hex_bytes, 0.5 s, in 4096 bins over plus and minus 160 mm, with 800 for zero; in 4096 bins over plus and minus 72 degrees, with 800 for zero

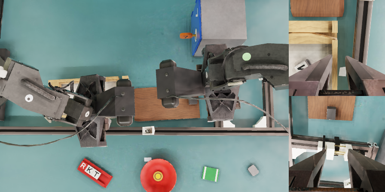R 140 686 136, 0 100 1, -5 -1 100, 28. L -89 730 85, 35 94 1, 4 0 -100, 16. Camera 804, -1 98 18, 100 1 0

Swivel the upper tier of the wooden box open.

74C84B7408008008009527F6801807800800800C50
